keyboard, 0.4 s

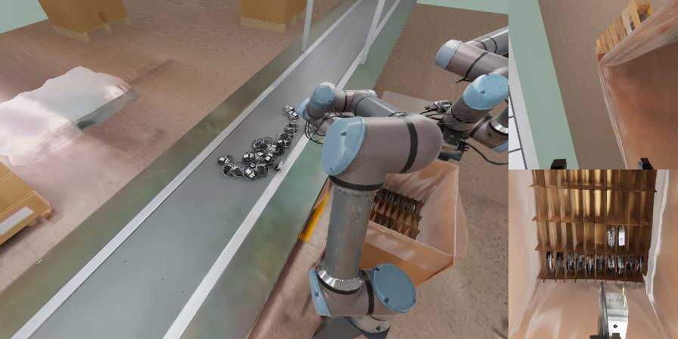R 619 606 630, 19 93 32, -86 0 51, 8. L 422 657 635, 76 33 -56, -12 92 38, 53. Camera 958, -1 75 66, 100 2 0

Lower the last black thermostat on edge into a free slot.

R> x8 L> a1 x1
